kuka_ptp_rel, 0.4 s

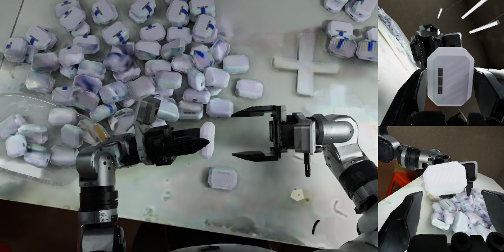R joints -28 -50 41 24 59 -51 75, 229 -80 166, 0 100 6, 92 -3 38, 61. L joints -25 9 4 6 -42 68 -71, 228 -23 165, 0 -95 32, -50 28 82, 43. Camera 83 15 732, 28 -2 -96, -8 -100 0

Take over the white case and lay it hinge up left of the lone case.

R: PTP_REL {A1 -1.76, A2 -6.05, A3 2.27, A4 -5.29, A5 -7.10, A6 9.58, A7 -10.86}
R: GRIP(62.3)
L: PTP_REL {A1 1.48, A2 5.78, A3 -4.47, A4 -8.75, A5 5.47, A6 -2.14, A7 2.38}
L: GRIP(0.0)
